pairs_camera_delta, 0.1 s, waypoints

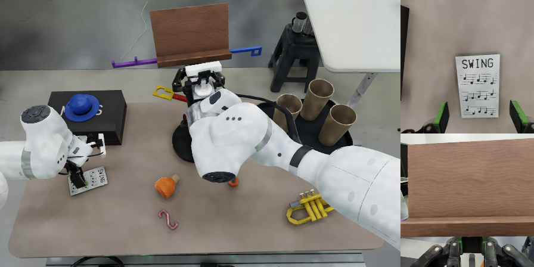R -17 -190 796, -16 -83 54, 99 -14 8, 27. L -400 138 1017, 1 54 84, 36 78 -51, 87. Camera 982, -1 -54 -84

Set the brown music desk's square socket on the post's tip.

R: position x=-1 y=+1 z=+8 rotation rx=+0.6 ry=-0.6 rz=-0.1 grip=-27 | L: position x=+0 y=+0 z=+0 rotation rx=+0.0 ry=+0.0 rz=+0.1
